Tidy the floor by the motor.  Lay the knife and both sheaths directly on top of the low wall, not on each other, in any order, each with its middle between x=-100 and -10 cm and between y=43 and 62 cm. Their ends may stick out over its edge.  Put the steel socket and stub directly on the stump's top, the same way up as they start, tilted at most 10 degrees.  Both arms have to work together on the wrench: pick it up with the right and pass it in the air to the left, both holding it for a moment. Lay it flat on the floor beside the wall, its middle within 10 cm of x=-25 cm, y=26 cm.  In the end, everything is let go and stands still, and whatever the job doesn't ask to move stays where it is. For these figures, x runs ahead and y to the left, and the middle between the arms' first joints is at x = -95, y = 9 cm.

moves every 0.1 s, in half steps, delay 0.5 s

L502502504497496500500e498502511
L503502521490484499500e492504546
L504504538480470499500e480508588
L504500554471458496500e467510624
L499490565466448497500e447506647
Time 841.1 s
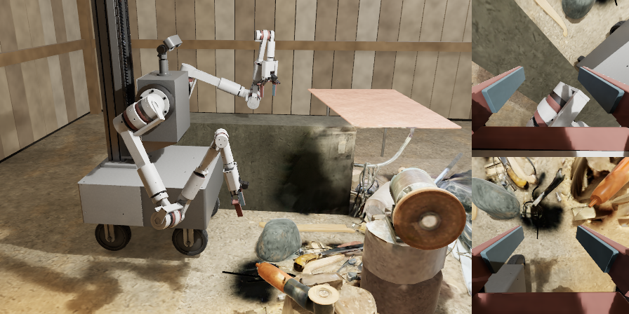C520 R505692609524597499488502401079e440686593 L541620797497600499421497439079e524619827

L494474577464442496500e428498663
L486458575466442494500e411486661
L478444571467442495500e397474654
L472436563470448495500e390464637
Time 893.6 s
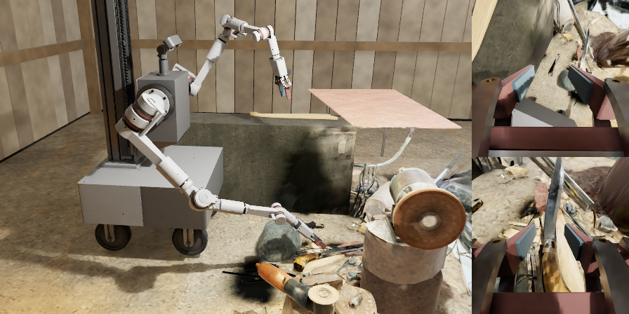C520 R599762662569568524532500405047e462682615 L559607743529595510534500406054e487522807

R509520505
R516540509
R515542507
R512538508
R506528505
R503516505
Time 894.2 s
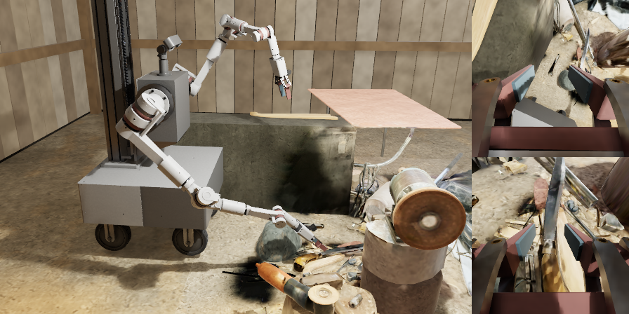C520 R600765663569568524532500405047e465680619 L559607743529595510534500406054e487522807

R502506501
hold
hold
hold
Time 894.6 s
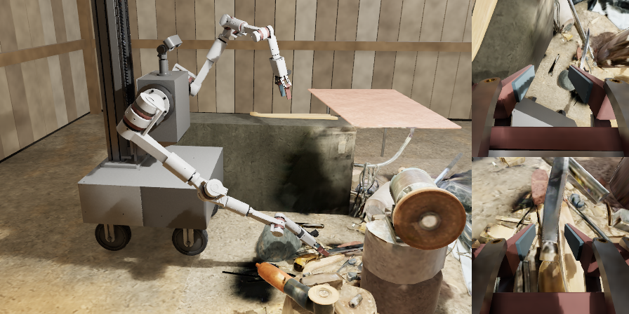C520 R602773664569568524533500405047e470677628 L559607743529595510534500406054e487522807

R500500500500500500460
R500500500500498500460
R500500500500500500465
R500500500499500502474
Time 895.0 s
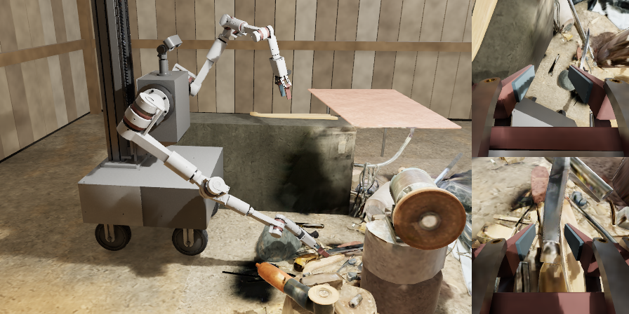C520 R602773665569568524533500405047e471676630 L559607743529595510534500406054e487522807

R499500502500500500474
R500500500500500500474
hold
hold
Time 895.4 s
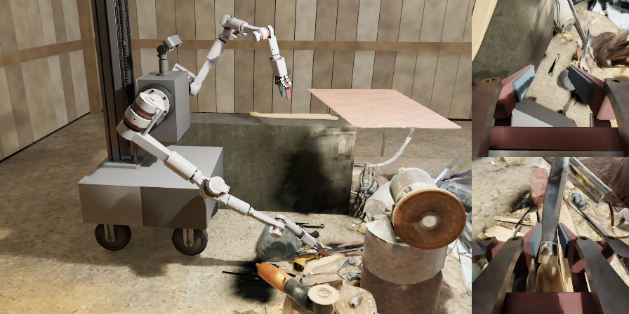C520 R603773665569568524533500406027e471676630 L559607743529595510534500406054e487522807

R495496509500504500490
R490490518500506500490
R487496521498506499490
R489500519498508499490
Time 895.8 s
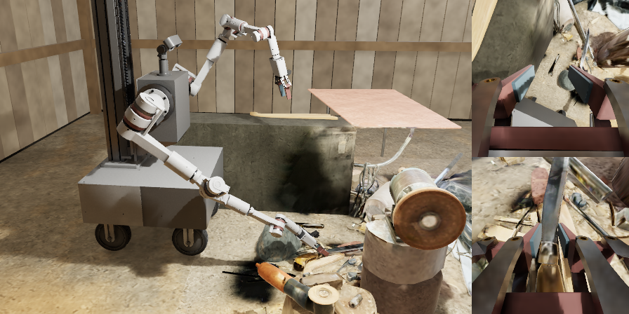C520 R603773665569568524533500405027e470676629 L559607743529595510534500406054e487522807

R494500513
R500500506
hold
hold
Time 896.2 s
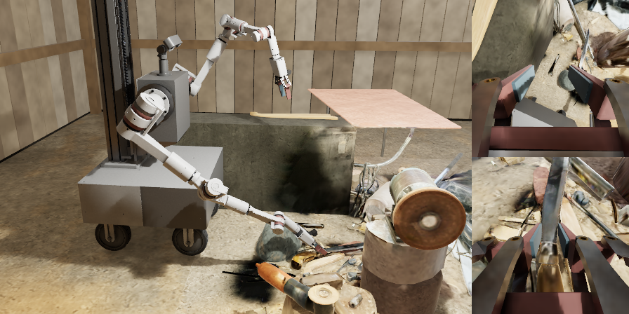C520 R600773668569569521529500404027e469678628 L559607743529595510534500406054e487522807

hold
hold
R500498500500500500514
R500500500500500500510
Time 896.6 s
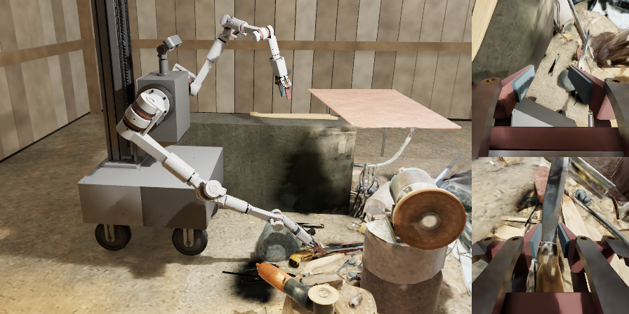C520 R600773669570569519526500404027e468679629 L559607743529595510534500406054e487522807

R500500500500500500508
hold
hold
hold
R494512500498494506500
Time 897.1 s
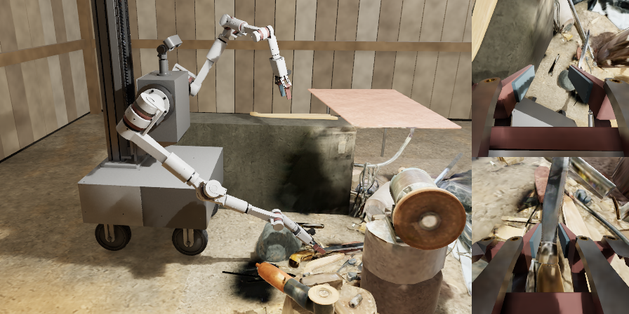C520 R600772669570568519527500404035e468679629 L559607743529595510534500406054e487522807

R487526500497488513500
R491520498499494507500
R498508499
R497506500
hold
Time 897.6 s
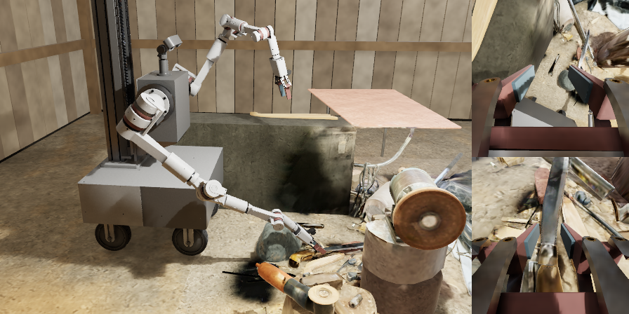C520 R600773669569570520528500404035e468678629 L559607743529595510534500406054e487522807

hold
hold
R500500500499500502465
R500498500500500500465
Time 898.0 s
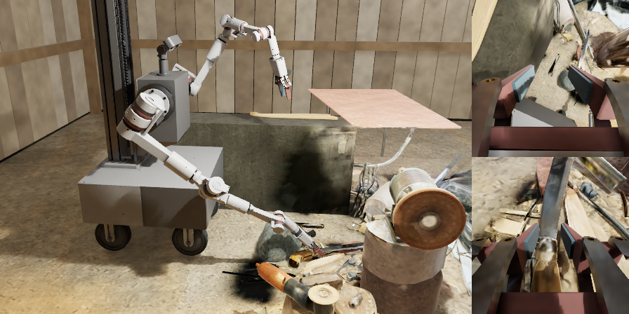C520 R599776669566572522531500405035e470676630 L559607743529595510534500406054e487522807

R500498500498498499475
R500502500499498502475
R500500500500500500475
hold
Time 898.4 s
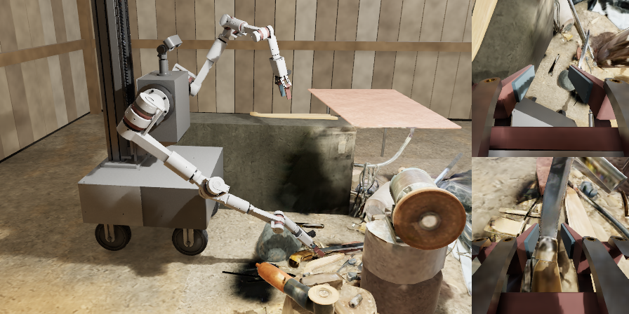C520 R598776669566572522530501405026e470676631 L559607743529595510534500406054e487522807

hold
hold
hold
R497472500501500496490 L500500500500500500506
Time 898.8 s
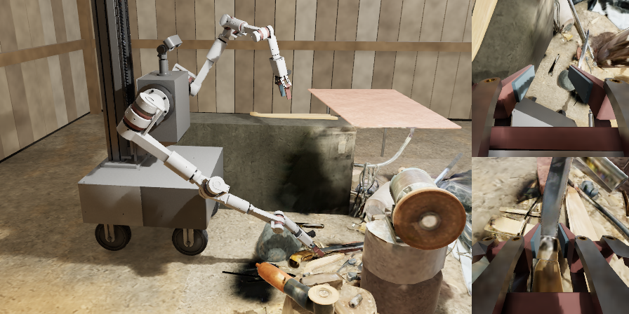C520 R598776669566572522531500405026e470676631 L559607743529595510534500406054e487522807

R494444500503500490490 L500500500500500500506
R491426498503500487490 L500500500500500500505
R491414495505500485490
R488402495506500484490
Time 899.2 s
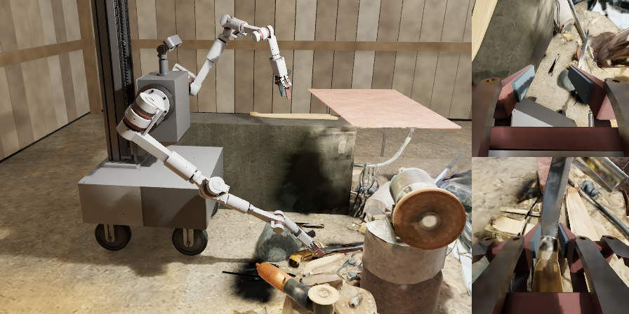C520 R598776669566572522531500405026e468678628 L559607743529595510534500406054e487522807

R481400497505500485490
R476392503502496491490
R471382506501494496490
R469376508501494496490
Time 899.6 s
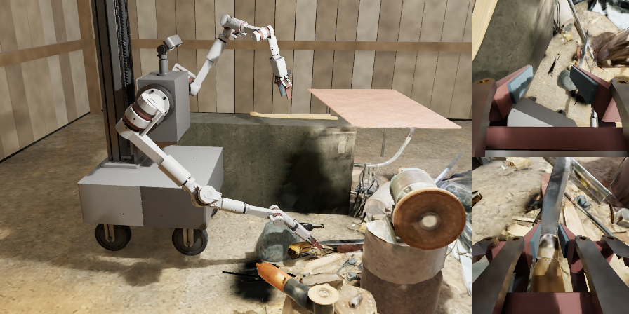C520 R596759670572565524531500405026e459683618 L559607743529595510534500406059e487522807

R469376508
R470376511500496497490
R469376518500494497490
R468378525503494497490
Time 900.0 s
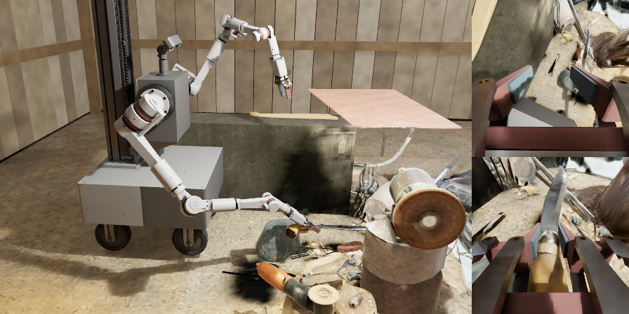C520 R590736671574561527535500406025e452686610 L559607743529595510534500406059e487522807

R468376531e518492513
R467378538500496497490e527490523
R466380545
R467380548501496498490 L506500484
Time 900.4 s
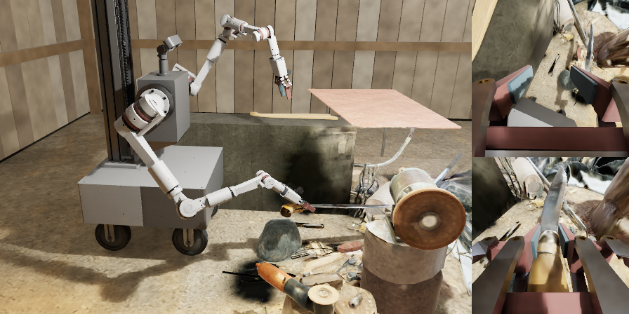C520 R583713674573561530538500407025e452686606 L559607743529595510534500406059e487522807

R465380549 L513502466500502500500
R468380549501496496490 L521506445
R467382551501496496490 L527506428502502501500
R464380551503496497490 L533508415502504501500
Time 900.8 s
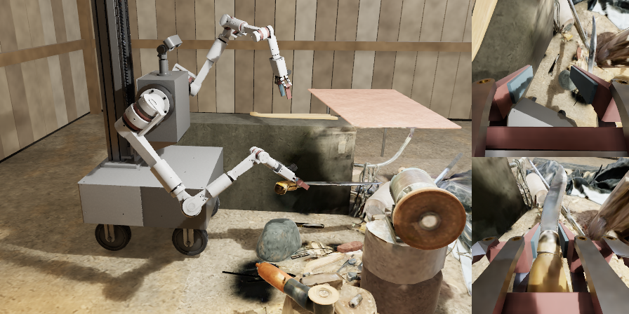C520 R574685682572561532541500409025e459682610 L560607743529595510534500406059e488523804

R466380552 L536508407
R469392545501496498490 L536518409500504500500
R472404542e545454568 L539522415
R482430530e524472561 L533546444
